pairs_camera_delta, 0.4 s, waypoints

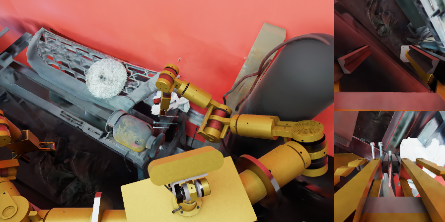R -28 23 1387, -13 50 85, 3 -86 51, 7. L -532 202 1116, -1 49 87, 96 -23 14, 91. Camera 1255, 0 -51 -86

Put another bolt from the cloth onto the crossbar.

R: position x=+0 y=+8 z=+15 rotation rx=+0.1 ry=-0.2 rz=+0.1 grip=-7
